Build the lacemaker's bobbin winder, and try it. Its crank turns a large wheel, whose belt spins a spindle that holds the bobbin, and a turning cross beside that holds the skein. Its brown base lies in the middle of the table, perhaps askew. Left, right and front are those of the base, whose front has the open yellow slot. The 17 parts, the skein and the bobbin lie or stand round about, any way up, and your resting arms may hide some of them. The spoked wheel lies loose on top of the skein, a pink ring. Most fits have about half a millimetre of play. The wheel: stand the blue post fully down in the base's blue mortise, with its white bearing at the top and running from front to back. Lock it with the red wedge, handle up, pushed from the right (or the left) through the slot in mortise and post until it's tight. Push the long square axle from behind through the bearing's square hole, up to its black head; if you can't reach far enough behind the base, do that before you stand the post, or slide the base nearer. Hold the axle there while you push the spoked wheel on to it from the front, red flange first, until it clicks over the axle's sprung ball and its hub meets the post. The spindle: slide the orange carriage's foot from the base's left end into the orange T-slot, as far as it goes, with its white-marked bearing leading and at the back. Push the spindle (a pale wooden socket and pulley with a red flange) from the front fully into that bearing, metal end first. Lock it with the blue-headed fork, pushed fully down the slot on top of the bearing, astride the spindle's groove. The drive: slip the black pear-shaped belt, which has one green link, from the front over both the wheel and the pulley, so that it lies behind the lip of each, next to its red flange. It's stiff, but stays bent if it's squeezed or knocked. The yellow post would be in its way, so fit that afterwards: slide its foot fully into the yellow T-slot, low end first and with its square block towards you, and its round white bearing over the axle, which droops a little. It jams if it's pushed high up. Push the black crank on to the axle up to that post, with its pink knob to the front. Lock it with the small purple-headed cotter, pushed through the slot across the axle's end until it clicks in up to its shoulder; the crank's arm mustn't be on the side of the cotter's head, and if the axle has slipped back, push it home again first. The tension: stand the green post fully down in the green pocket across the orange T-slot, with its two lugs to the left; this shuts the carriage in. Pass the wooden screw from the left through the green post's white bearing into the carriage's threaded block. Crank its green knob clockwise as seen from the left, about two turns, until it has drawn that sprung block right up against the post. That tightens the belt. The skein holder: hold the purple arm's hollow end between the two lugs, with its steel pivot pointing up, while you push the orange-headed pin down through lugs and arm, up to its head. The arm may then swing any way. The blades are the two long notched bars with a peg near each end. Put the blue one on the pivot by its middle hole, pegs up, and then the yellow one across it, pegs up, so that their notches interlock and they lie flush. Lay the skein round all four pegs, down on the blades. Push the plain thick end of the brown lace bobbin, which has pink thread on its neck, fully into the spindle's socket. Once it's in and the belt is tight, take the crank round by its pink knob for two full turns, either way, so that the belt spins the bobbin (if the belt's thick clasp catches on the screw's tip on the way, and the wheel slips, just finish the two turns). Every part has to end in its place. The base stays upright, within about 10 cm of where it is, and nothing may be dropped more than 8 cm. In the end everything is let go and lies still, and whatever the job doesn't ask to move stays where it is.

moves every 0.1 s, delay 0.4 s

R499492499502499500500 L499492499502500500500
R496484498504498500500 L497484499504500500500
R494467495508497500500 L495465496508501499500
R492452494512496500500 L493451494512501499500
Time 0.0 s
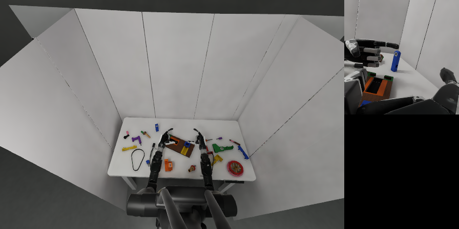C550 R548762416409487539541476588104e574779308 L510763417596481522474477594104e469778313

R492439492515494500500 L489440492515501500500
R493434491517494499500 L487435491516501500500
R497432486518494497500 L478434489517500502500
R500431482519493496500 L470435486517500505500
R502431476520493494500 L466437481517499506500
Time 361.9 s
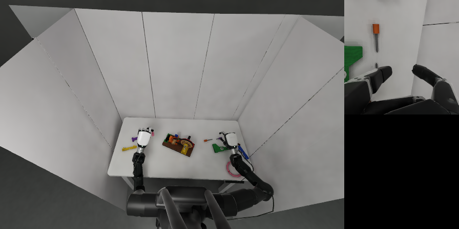C550 R606753410469569566484428568028e642731304 L463729407500539592548419534023e448779308

L553531482510518526490e473484510
L552534483510517525490e474482516
L550534483510517526490
L549537484509517524490
L549536485510517522490
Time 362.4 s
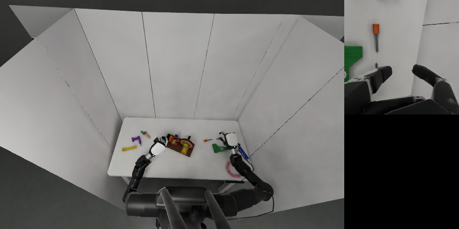C550 R606753410469569566484428568028e642731304 L492742395516523596585448499023e434776304

L547537487509515520490e503489529
L545536489508514518490e506488531
L536527497507511514490
L527519506505507509490
L518506510503503504490
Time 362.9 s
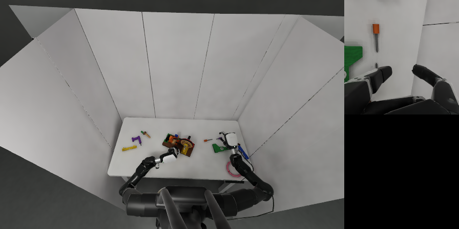C550 R606753410469569566484428568028e642731304 L515762385534516592594490467023e429770312

L511500509e503491518
L506497505e499491513
L502497504
L499498504
L499498502
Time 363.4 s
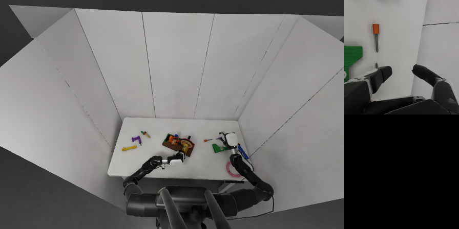C550 R606753410469569566484428568029e642731304 L528774384543516589589509455023e433767321

L500498502
L500498502
L500498501
hold
hold
hold
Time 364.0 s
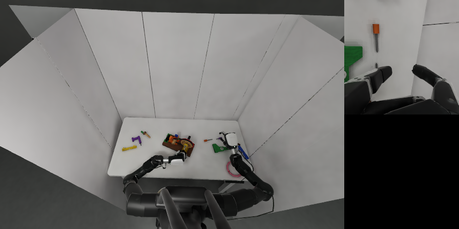C550 R606753410469569566484428568029e642731304 L530774385544515589588510454023e433766324

L500499503
L501498506
L502498506
L503499506
L504500504
L505501503
L505499504e501494508
L504498505500500499490e500493510
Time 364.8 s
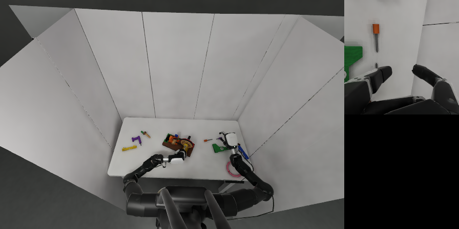C550 R606753410469569566484428568029e642731304 L529773387543515589589511455023e433765326

L503497506
L501498505
L501498503
L501498501
L501499500
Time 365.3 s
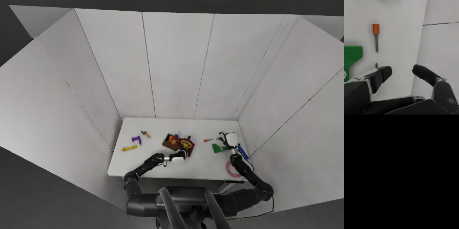C550 R606753410469569566484428568029e642731304 L531773389544515589589509455023e434763328

L501498500
L501498500
hold
L501499502
L501499504
L502499508
L504499510
L503499509
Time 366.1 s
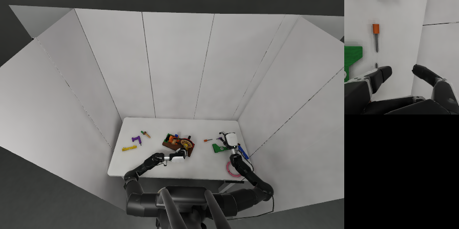C550 R606753410469569566484428568029e642731304 L531773390543515589589510455023e435763329

L503498508
L503498508
L503498509
L502498506
L502498505501499499490
